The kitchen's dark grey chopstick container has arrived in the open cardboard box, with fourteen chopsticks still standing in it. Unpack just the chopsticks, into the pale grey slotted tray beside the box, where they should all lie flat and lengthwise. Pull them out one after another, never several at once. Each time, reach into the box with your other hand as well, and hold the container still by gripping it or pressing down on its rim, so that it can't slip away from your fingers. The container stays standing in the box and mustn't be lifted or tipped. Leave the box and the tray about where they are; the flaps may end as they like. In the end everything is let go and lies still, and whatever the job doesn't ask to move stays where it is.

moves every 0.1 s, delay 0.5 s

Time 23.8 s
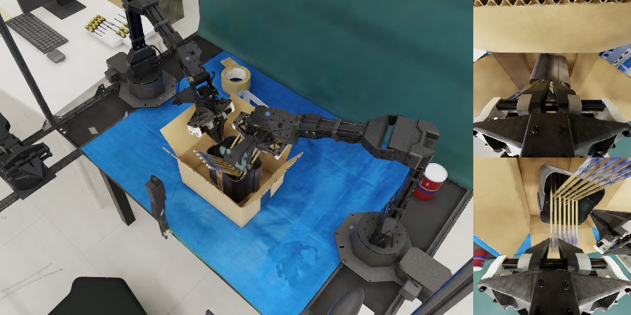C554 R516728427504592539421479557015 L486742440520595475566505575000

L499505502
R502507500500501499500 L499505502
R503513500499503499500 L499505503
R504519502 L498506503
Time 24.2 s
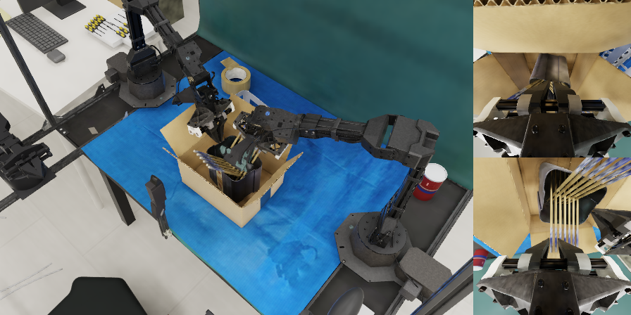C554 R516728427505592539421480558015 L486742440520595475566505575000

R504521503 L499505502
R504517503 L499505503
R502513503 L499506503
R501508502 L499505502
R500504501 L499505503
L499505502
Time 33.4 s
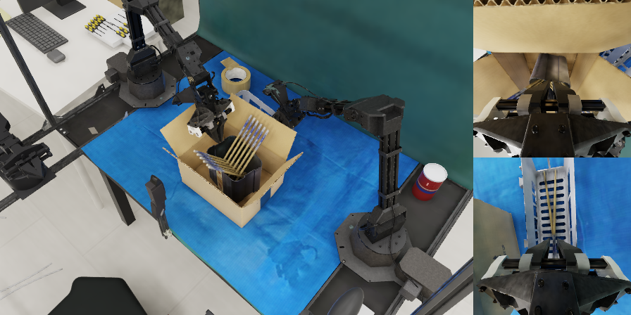C554 R530766471463587532578511561012 L486742440520595475566505575000

R508434514499503504500 L499505502
R513434517496507506500 L499505503
R513433509491516508500 L499505503
R508432499488522508500 L499505502
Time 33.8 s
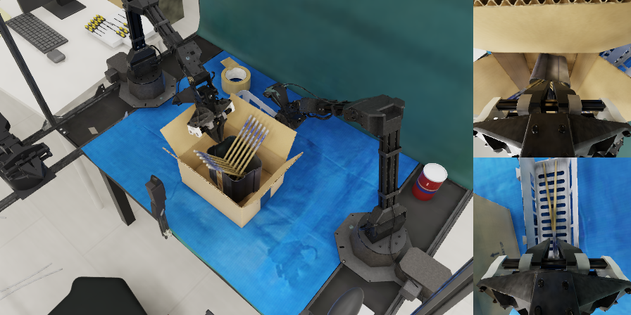C554 R531767469464589529578511561012 L486742440520595475566505575000

R497432485487526508500 L499505502
R489435475486528508500 L499505502
R482439466486529507500 L499505502
R478443461487529506500 L499505502
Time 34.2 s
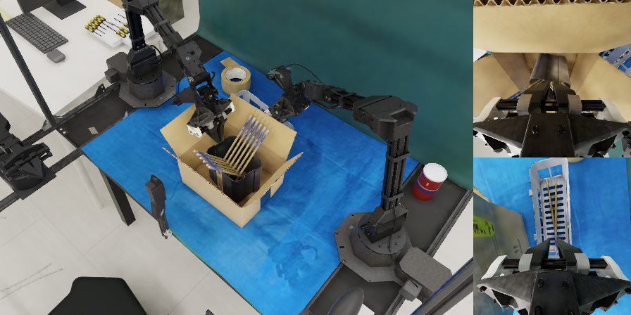C554 R531753470463589526579516559012 L486742440520595475566505575000

R475450458487529506500 L499505503
R474458455487528507500 L499505502
R472470453487528507500 L499505502
R470480450487529507500 L499505502
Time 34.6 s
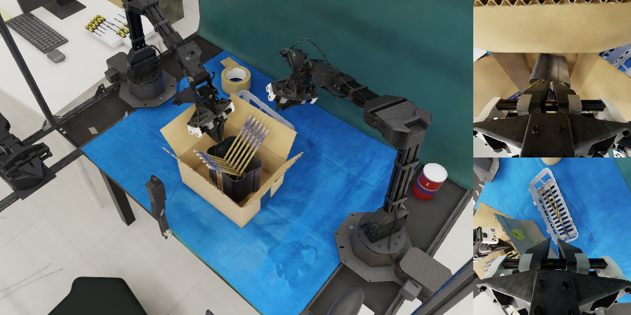C554 R532732464463591520592534519012 L486742440520595475566505575000

R470492447486529506500 L499505502
R470498445485529506500 L499505502
R469502446486529506500 L498506503
R469505447486529507500 L499505502
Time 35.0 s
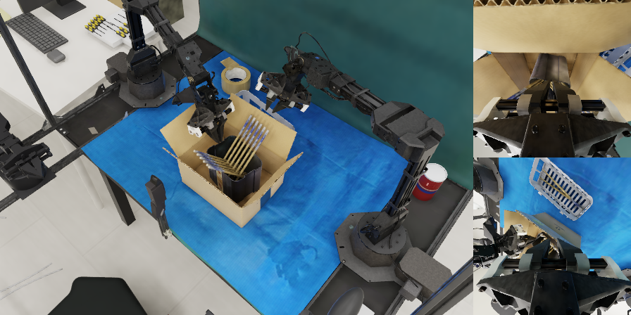C554 R522718448463592516588540475012 L486742440520595475566505575000

R468510451487526506500 L499505503
R469513455488524505500 L499505503
R473520469492517504500 L499505502
R476527481495511502500 L499505502
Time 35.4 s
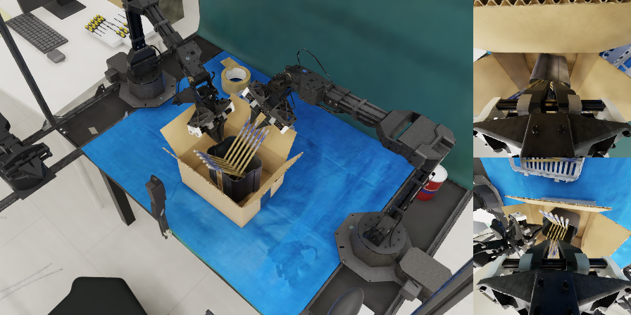C554 R510716430462591513567537435012 L486742440520595475566505575000

R484527494497506500500 L499505502
R490522500 L499505502
R496513502 L499505502
R499508501 L499505502
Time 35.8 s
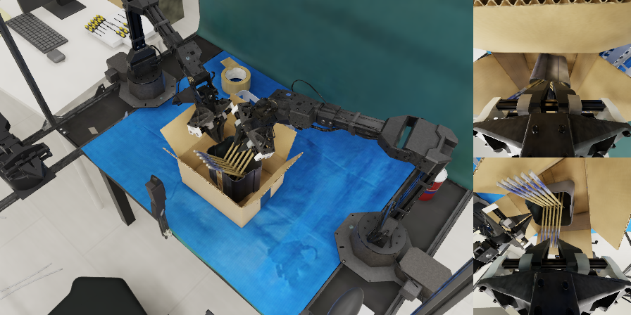C554 R498719412458590511538528412012 L486742440520595475566505575000

R500504501 L498506503
R501503501 L499505503
R501504500 L499506503
R500503500 L499505503
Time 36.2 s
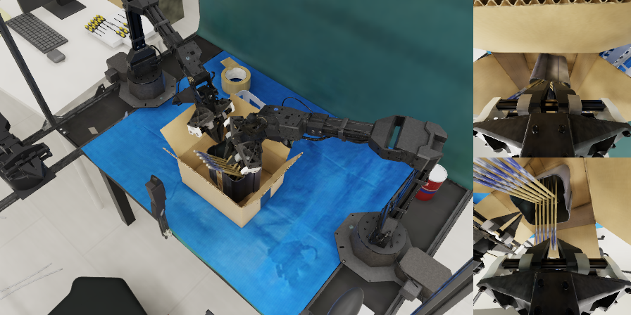C554 R493726409457590511531525408012 L486742440520595475566505575000

R501502500 L499505503
R501501500 L499505502
L499505502
L499505502
L499505503
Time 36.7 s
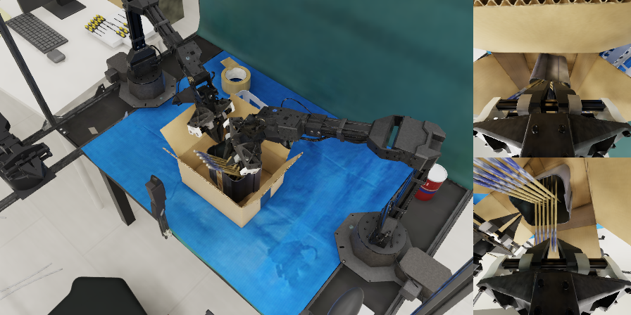C554 R492727409457590511531525408012 L486742440520595475566505575000

L499505502
L499505502
R498505500 L499505502
R497509499500502500500 L499505502
R495515499500503500500 L499505502
R493518498500503500500 L499505502
R493517498 L499505503
R495513498 L499505502
R497507499 L499505502
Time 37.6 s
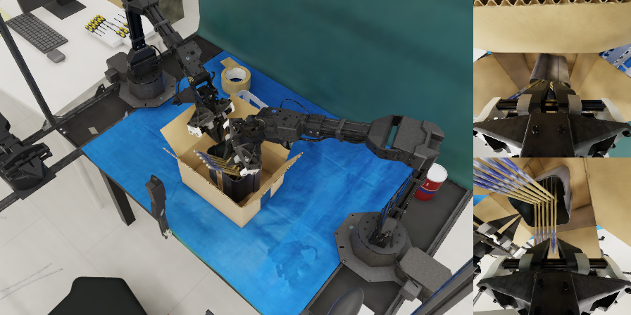C554 R493728409458590511531525408012 L486742440520595475566505575000

R498503500 L499505502
L499505502
L499505502
L499505502
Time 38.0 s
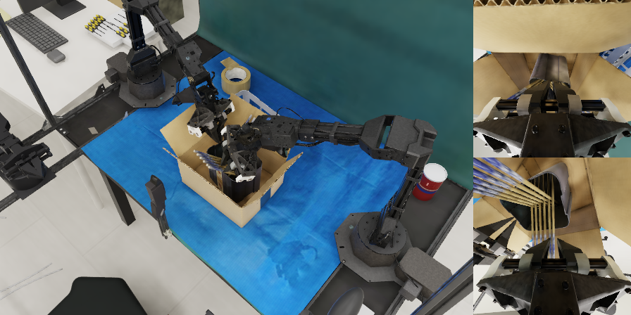C554 R490734409459590512528525407012 L486742440520595475566505575000

L499505502
L499505502
L499505502
L499505502
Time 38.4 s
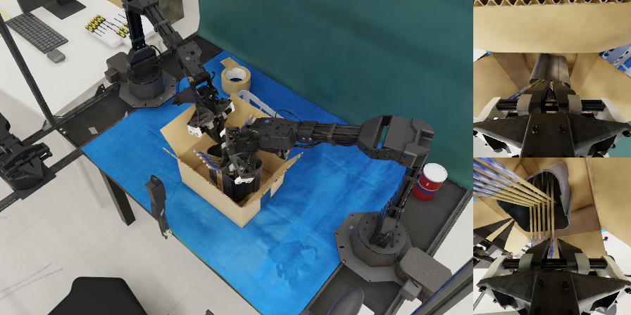C554 R490736409459590512528525407012 L486742440520595475566505575000

L499505502
L499505502
L499505502
L499505502
L499505502
R499500499 L499505502
R498501499 L499505502
R498502499 L499505502
R498503499 L499505503
L499505503
L499505502
R501501498 L499505503
R502501497502499501500 L499505503
R503500496 L499505502
R502498496502498502500 L499505502
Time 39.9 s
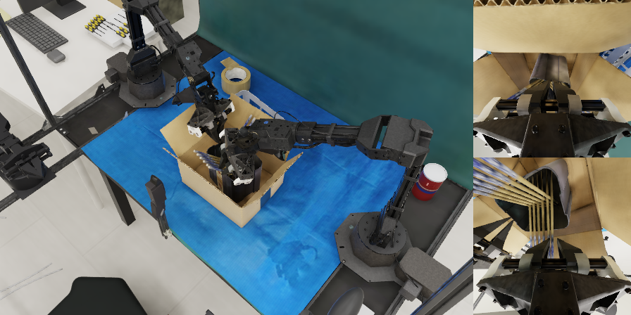C554 R489736408459590512528525407012 L486742440520595475566505575000

R501496496502498502500 L499505502
R499496496502499502500 L499505502
R498495497 L499505502
R500494499 L499505502
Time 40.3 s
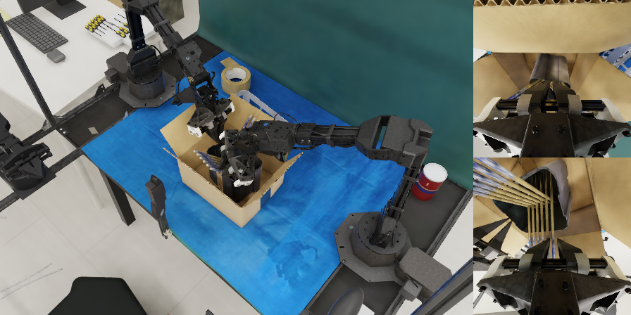C554 R489738408459590512528525407012 L486742440520595475566505575000

R501494500 L499505502
R501494500 L499505502
R500494501 L499505502
R500496500 L499505502
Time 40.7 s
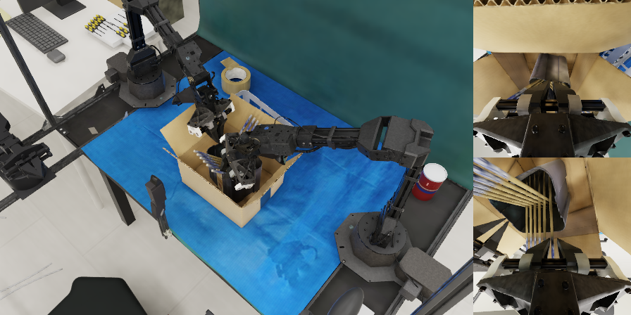C554 R490739406458590513529527408012 L486742440520595475566505575000

R500498500 L499505502
R500498500 L499505502
L499505502
L499505502
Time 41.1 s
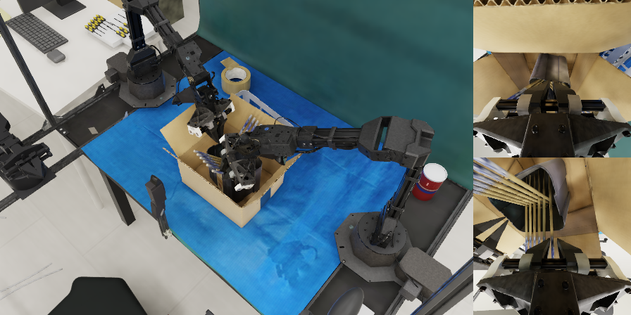C554 R489738406458590513529527408012 L486742440520595475566505575000

L499505502
L499505502
L499505502
L499505502
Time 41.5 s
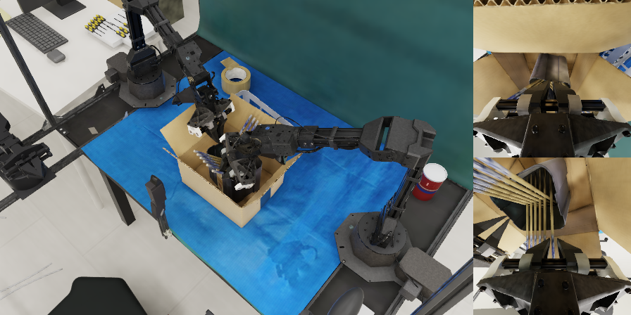C554 R489737406457589513529528408012 L486742440520595475566505575000

R500499501500500500488 L499505502
R500499500500500500488 L499505502
L499505502
L499505502
L499505502
R497494499 L499505502
R495487497 L499505502
R488473493 L499505502
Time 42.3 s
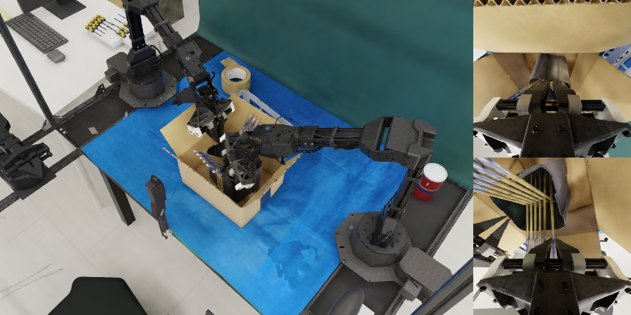C554 R489737406457589513529528408004 L486742440520595475566505575000

R483462490 L499505502
R479452485 L499505502
R477446483 L499505502
R480446486503495500496 L499505502
R484448491506491498496 L499505502
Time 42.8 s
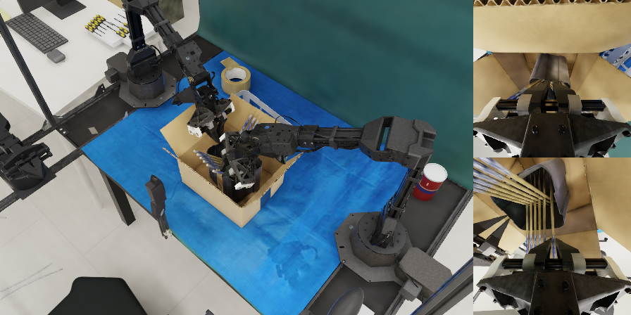C554 R490736405458590513529527408004 L486742440520595475566505575000

R495455506511485496496 L498506503
R504462518516480493496 L499505502
R513470531519476492496 L499505502
R520474541521475491496 L499505502
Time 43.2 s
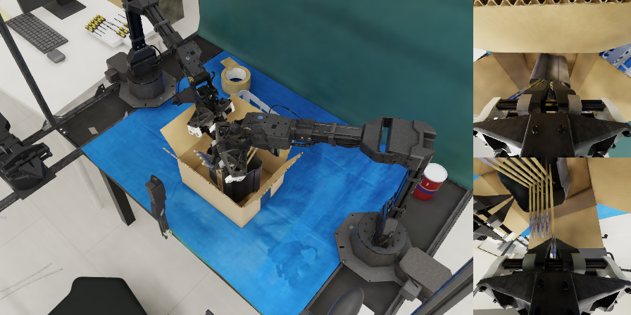C554 R484723401458590513529527408004 L486742440520595475566505575000

R527481551522475492496 L499505502
R531484553521474493496 L499505502
R536497557519473494496 L499505502
R539511559516473493496 L499505502
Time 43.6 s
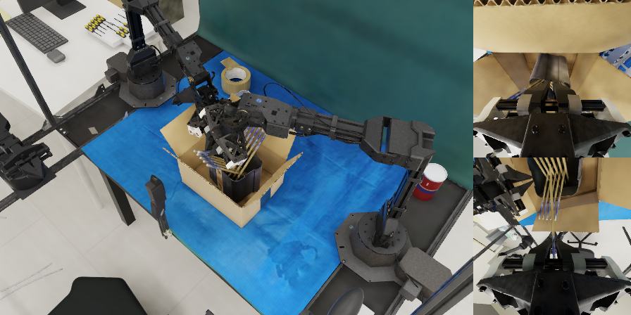C554 R482706400459590516546536419004 L486742440520595475566505575000

R541520561513473494496 L499505502
R541524560512474494496 L499505502
R540526558511474495496 L499505502
R539528557510474495496 L499505502
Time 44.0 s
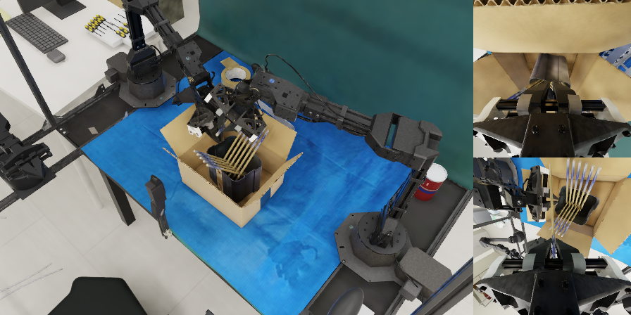C554 R492699417461588527577547456004 L486742440520595475566505575000

R538534557509473494496 L498506503
R537538556509473494496 L499505503
R533543552509474494496 L499505502
R530547547509474495496 L499505503
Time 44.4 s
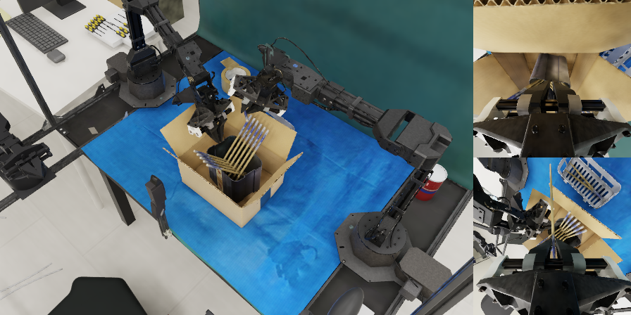C554 R506706437459587527590543496004 L486742440520595475566505575000

R523544538507478496496 L499505502
R518539531506482497496 L499505502
R512528521504489498496 L499505502
R507518515502493499496 L499505502
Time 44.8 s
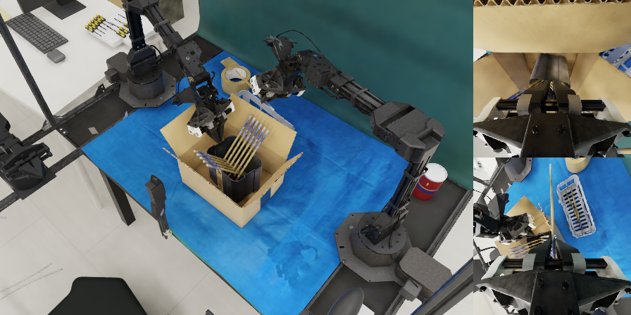C554 R519714454457587525588534532004 L486742440520595475566505575000

R503509509 L499505502
R501504507 L499505502
R500500506 L499505502
R499500506 L499505503
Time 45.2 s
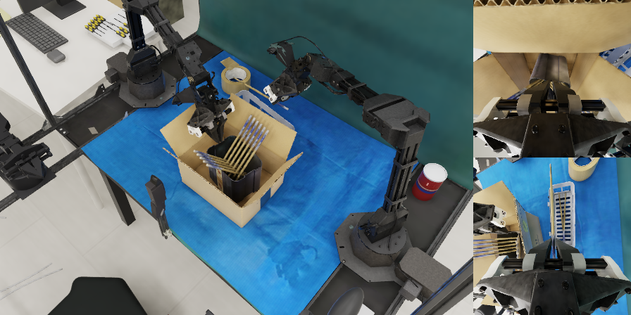C554 R529730469457588520575522562004 L486742440520595475566505575000

R500499505 L499505502
R500499505 L499505503
R501499505 L499505502
R500500503 L499505503
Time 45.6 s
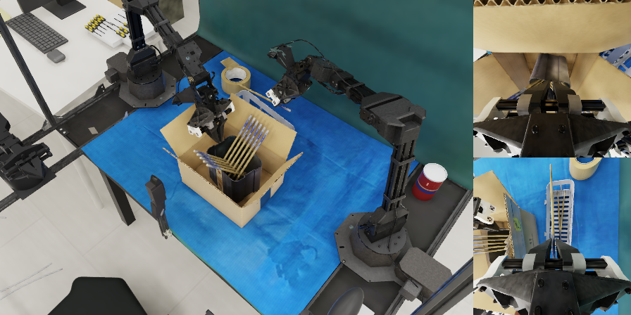C554 R530734470457588519572521566004 L486742440520595475566505575000

L499505502
L499505502
L499505502
L499505502
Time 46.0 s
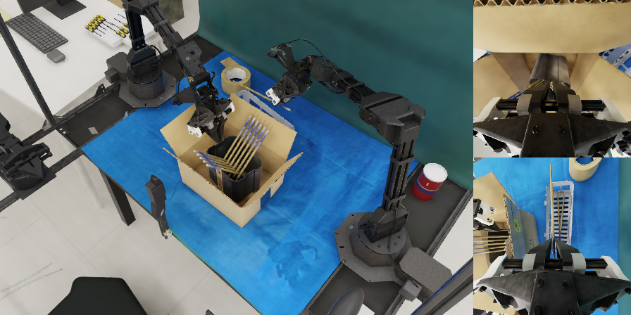C554 R530734471457588519572521566004 L486742440520595475566505575000

L499505502
L499505502
R501508499499501499496 L499505502
R502515499498501498496 L499505502
R504535497496502496496 L499505502
R506550494494502493496 L499505502
R503557492494501492496 L499505502
R499554491496500493496 L499505503
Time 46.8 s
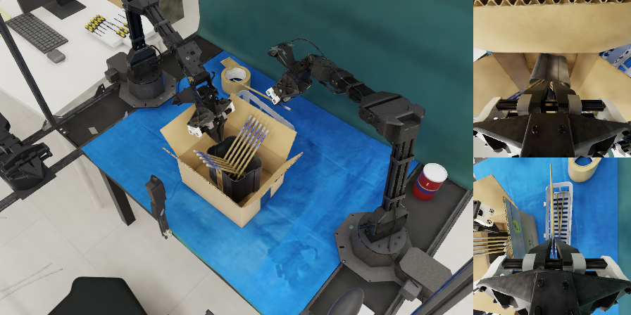C554 R530734472456588519572521566004 L486742440520595475566505575000

R495548490500499495496 L498506503
R493543490503498497496 L499505502
R494535491507498500496 L499505502
R495531491509499502496 L499505503
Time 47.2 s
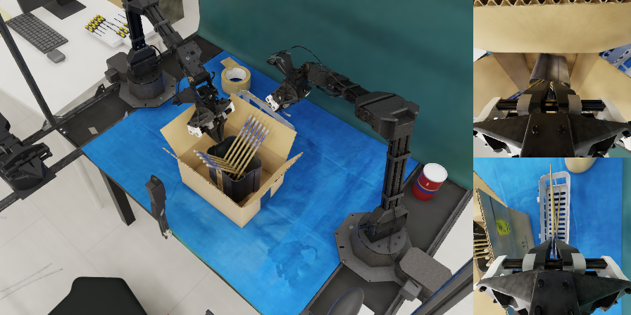C554 R531742473460590518574520564004 L486742440520595475566505575000

R496524492508499502496 L499505502
R497520492506500502496 L499505502
R498512493502500501514 L499505503
R498508492500500500512 L499505502
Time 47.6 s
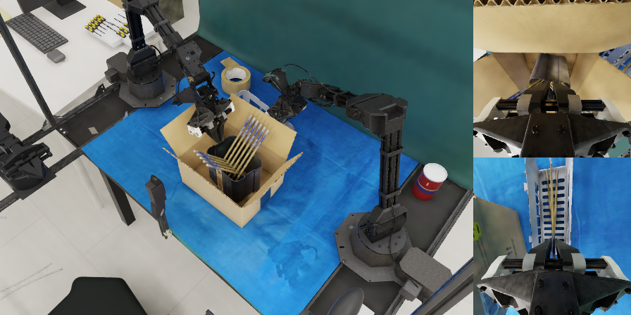C554 R531758472465592519576516563004 L486742440520595475566505575000

R498507491498499499509 L499505502
R499506492 L499505502
R499505491 L499505502
R499505492 L499505502
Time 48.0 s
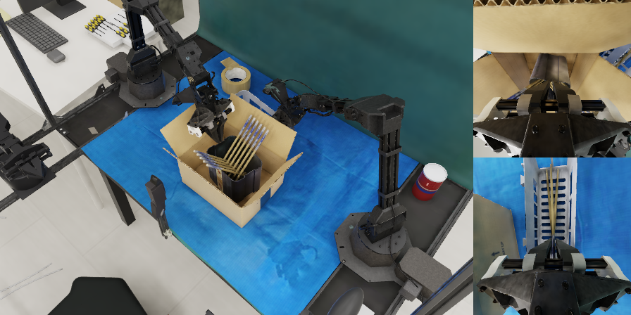C554 R530766472462588529575511565005 L486742440520595475566505575000

R499496494 L499505502
R500488496 L499505502
R501468500 L499505502
R502449504 L499505502
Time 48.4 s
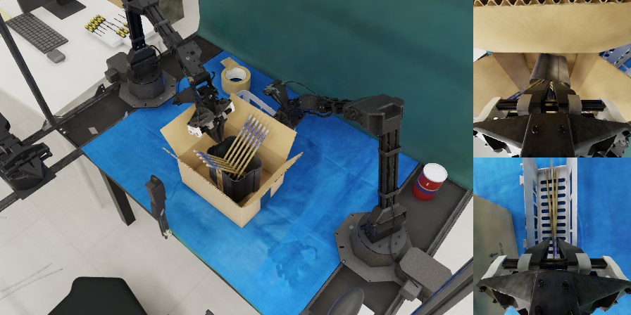C554 R530767472462587530575511565015 L486742440520595475566505575000

R507438511504494500500 L499505502
R512437515505489498500 L499505502
R514438508506481493500 L499505502
R513438500508476489500 L499505502
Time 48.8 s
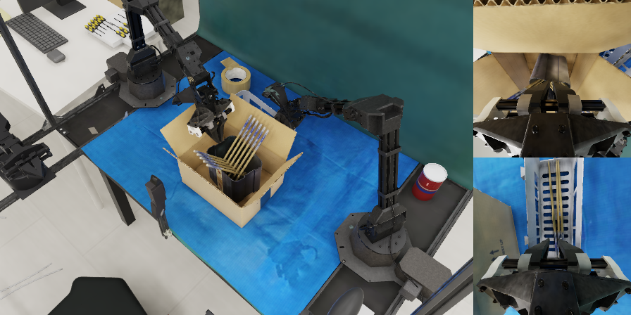C554 R530767469463589526574512566015 L486742440520595475566505575000

R504439488510472485500 L499505502
R499442480511471484500 L499505502
R490445473512469483500 L499505502
R488448470512469483500 L499505502
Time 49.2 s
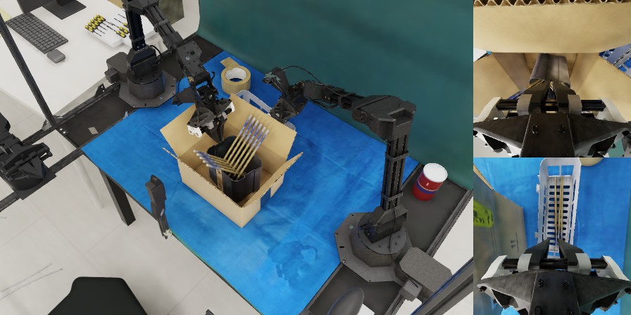C554 R531753470463590523569510571015 L486742440520595475566505575000

R488452468512470482500 L499505502
R488455468513470482500 L499505502
R486465465513470482500 L499505502
R484472463513470483500 L499505502
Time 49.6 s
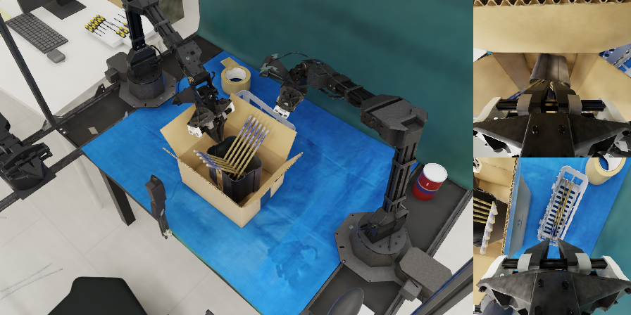C554 R534734465473594520539492592015 L486742440520595475566505575000

R483484460512470482500 L499505502
R483494458512470481500 L499505502
R483503458511470481500 L499505502
R482506458511470481500 L499505503
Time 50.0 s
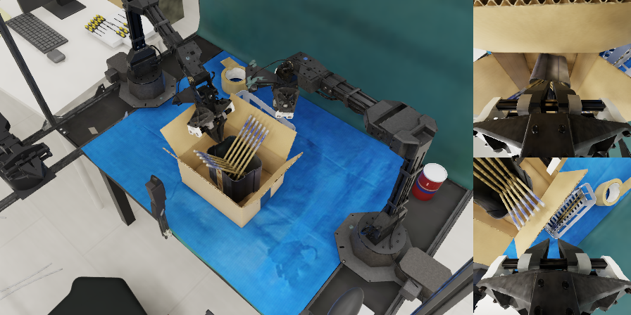C554 R529721454487596524497476597015 L486742440520595475566505575000

R485511466511473483500 L499505502
R487514471510476485500 L499505502
R492520486508483489500 L499505502
R495525497506488492500 L499505502
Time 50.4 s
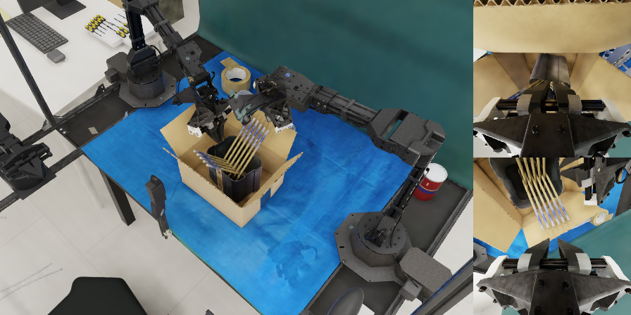C554 R523716442497594533461469586015 L486742440520595475566505575000

R499524505503494495500 L499505502
R501520508501497496500 L499505502
R502513507 L499505502
R503507506 L499505502
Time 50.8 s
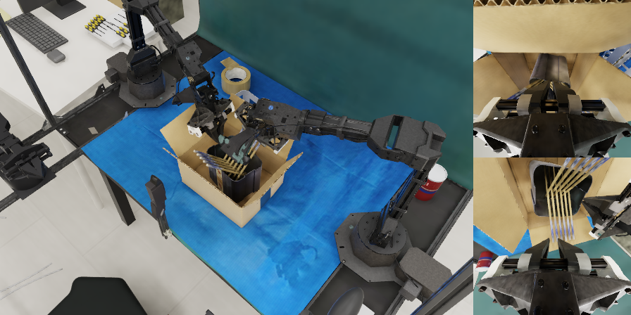C554 R516721427503589545426472561015 L486742440520595475566505575000

R503504505 L499505502
R504503505 L499505502
R504503505 L499505502
R504503505 L499505502
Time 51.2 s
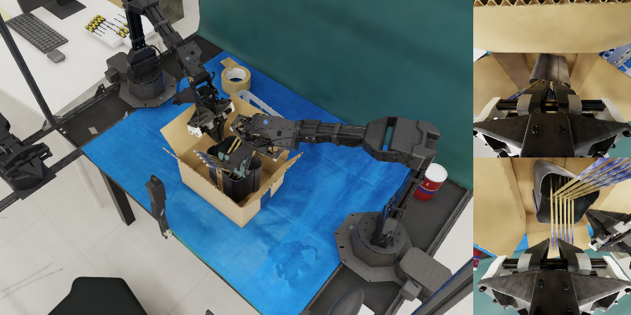C554 R514728427503588548419474553015 L486742440520595475566505575000

R503502504 L499505502
R501501502 L499505502
L499505502
L499505502
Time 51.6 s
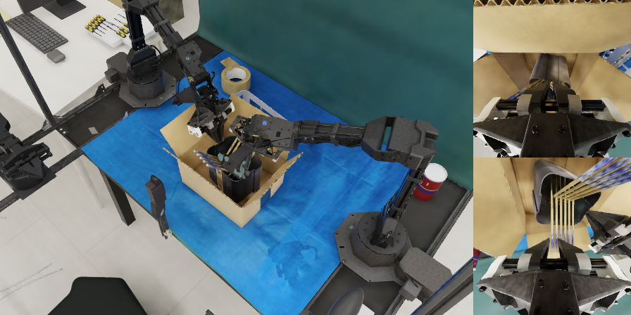C554 R514728427503588548419474552015 L486742440520595475566505575000

L499505502
L499505502
L499505502
R502505502 L499505502
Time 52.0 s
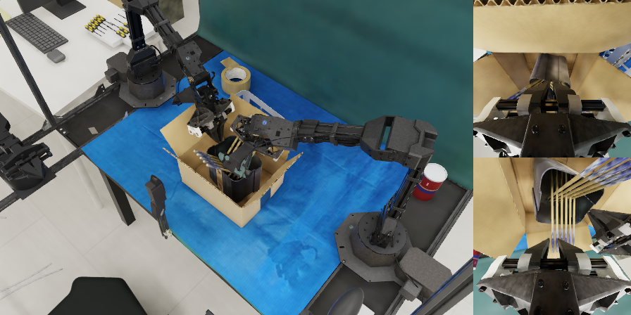C554 R514729428504588548419475553015 L486742440520595475566505575000

R503512505 L499505502
R504517507 L499505502
R504519508 L499505502
R504516506 L499505502
R503513504 L499505502
R502507503 L499505502
R501503501 L499505502
L499505502
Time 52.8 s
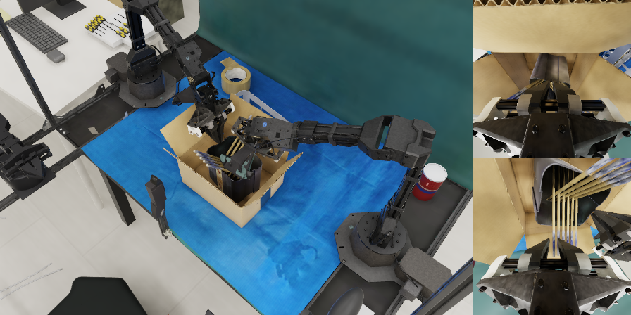C554 R515733430504588548418475552015 L486742440520595475566505575000

L499505503
L499505502
L499505502
L499505502
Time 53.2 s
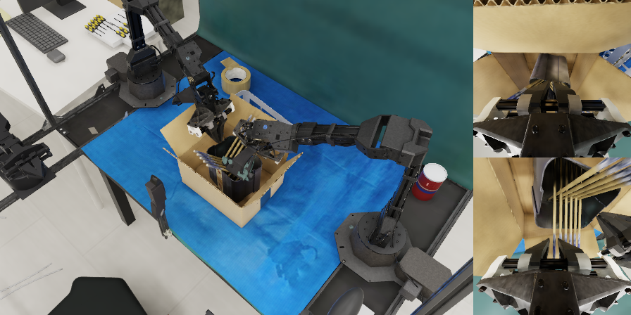C554 R516737431504588548418475552015 L486742440520595475566505575000

L499505502
L499505503
L499505502
L499505502
L499505502
L499505502
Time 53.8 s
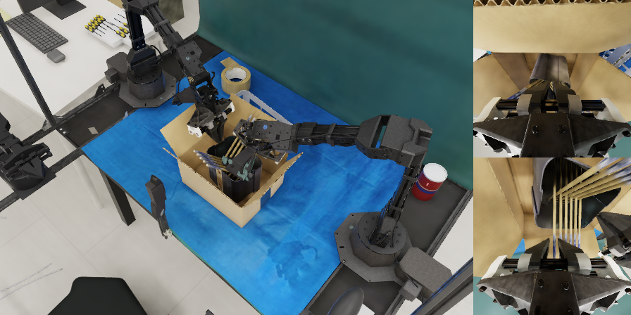C554 R516737431504588548419475553015 L486742440520595475566505575000

R500501500500500500485 L499505502
R500501500500500500485 L499505503
R500500500500500500494 L499505502
L499505502
L499505502
L499505503
R502494502 L499505502
R505487504 L499505502
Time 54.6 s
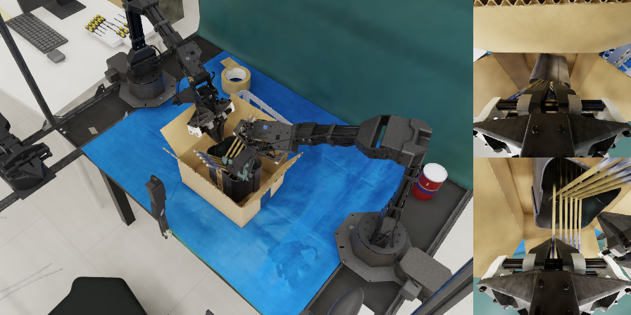C554 R516737431504588548419475553004 L486742440520595475566505575000

R510473508 L499505502
R515460512 L499505502
R519449515 L499505502
R520444514500501503496 L499505502
R523445514497505507496 L499505502
R526449514494510511496 L499505502
R528457518492517518496 L499505502
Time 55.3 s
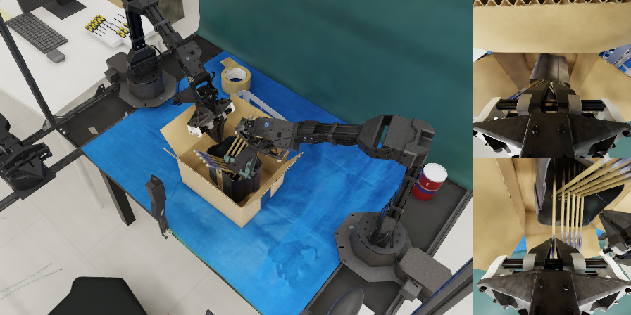C554 R519734432506588547418478553004 L486742440520595475566505575000

R529463520490523522497 L499505502
R526468522489526525496 L499505502
R523472522489526526496 L499505502
R519475522489527527496 L499505502
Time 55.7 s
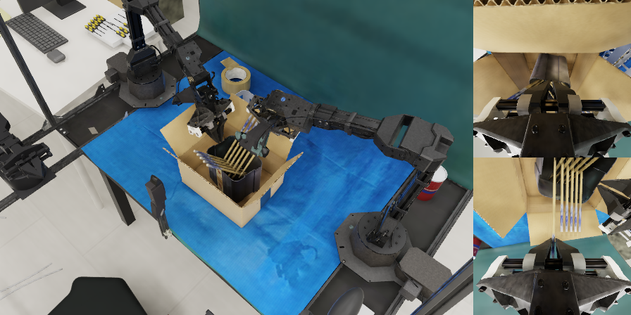C554 R527719437506590544421477557004 L486742440520595475566505575000

R517477522489528527496 L499505502
R510485522489528525497 L499505502
R503492523489528523496 L499505502
R490509525488529519496 L499505502
